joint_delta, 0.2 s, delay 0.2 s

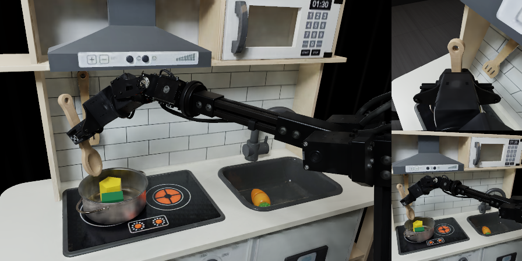R joints 26 13 -14 25 41 -37, 408 244 157, 58 58 -57, 75 -65 10, 17. Camera -91 295 356, 82 -44 -37, -46 -89 4

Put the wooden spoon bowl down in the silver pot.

R503526459534552453483
